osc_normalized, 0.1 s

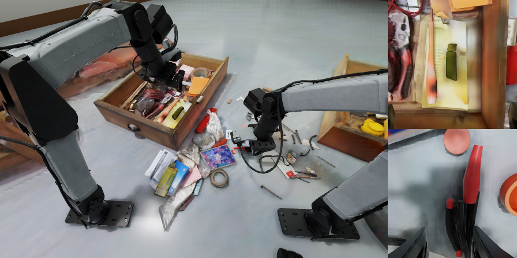R 236 -188 25, -3 6 -100, 99 10 -3, 40. L 379 133 212, 30 -13 -95, -40 -92 0, 97. Camera -82 -2 555, 61 7 -79, 5 -100 -5

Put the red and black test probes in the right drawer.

[0.000, 0.000, -0.002, 0.000, 0.000, 0.000, 0.18, 0.000, 0.000, 0.000, 0.000, 0.000, 0.000, -1.00]
